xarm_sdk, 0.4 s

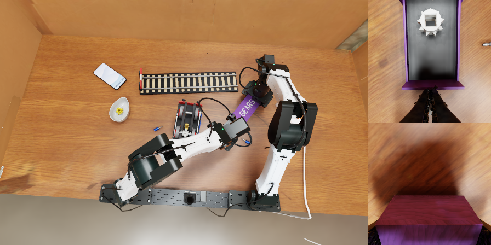R 436 -275 29, 1 -4 -100, -59 -81 2, 70. L 252 -135 40, 27 -23 -94, -60 -80 3, 0. Camera 28 31 901, 31 1 -95, 5 -100 1
right.set_servo_cartesian([436.5, -275.4, 28.6, 178.6, -1.8, -35.8])
right.set_gripper_position(631)
left.set_servo_cartesian([251.8, -135.2, 39.5, 178.4, -20.5, -36.5])
left.set_gripper_position(0)

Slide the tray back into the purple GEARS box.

right.set_servo_cartesian([438.6, -272.5, 28.6, 179.2, -1.8, -41.0])
right.set_gripper_position(536)
left.set_servo_cartesian([293.4, -145.6, 30.4, 179.6, -18.9, -41.4])
